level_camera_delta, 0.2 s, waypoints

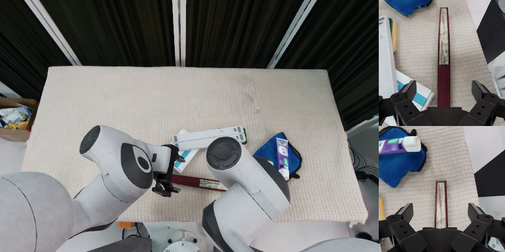R 184 730 98, 34 94 -5, -16 0 -99, 85. L -15 741 129, 57 82 -9, -15 0 -99, 85. Camera 848, 2 93 37, 100 -2 0

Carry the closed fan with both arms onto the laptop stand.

R500504500500500500498 L500503500500500501498
